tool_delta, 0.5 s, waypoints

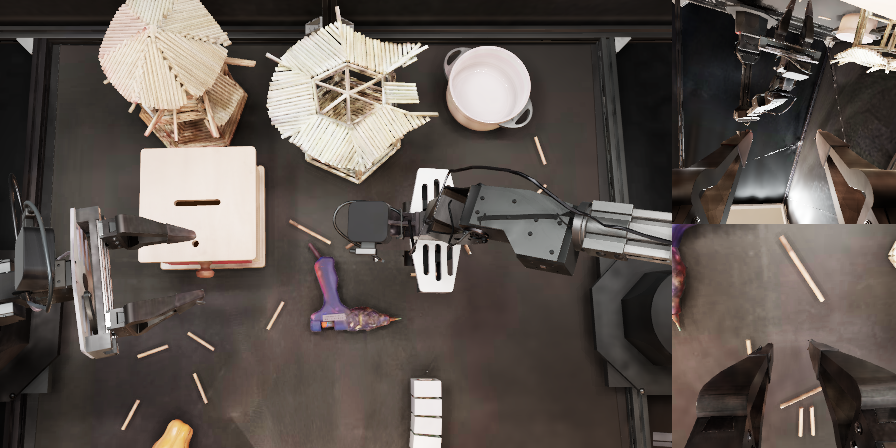R 107 814 108, -21 98 0, 1 0 100, 26. L -147 626 58, 98 9 19, -20 21 96, 58. Camera 871, 1 99 16, 100 -1 0

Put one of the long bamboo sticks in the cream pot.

R520489494509491457501 L500500500
